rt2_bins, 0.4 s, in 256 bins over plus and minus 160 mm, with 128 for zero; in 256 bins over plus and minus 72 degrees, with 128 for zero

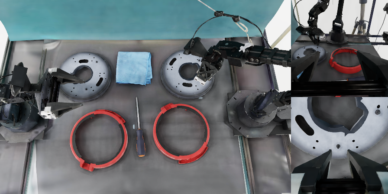R 153 -282 70, 0 0 -100, 78 -63 0, 25. L -3 174 296, -1 -100 1, -100 1 6, 69. Camera -263 -14 958, 34 -2 -94, -2 -100 1

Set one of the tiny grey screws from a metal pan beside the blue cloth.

0 126 128 118 128 128 128 168 128 128 128 128 128 128 2
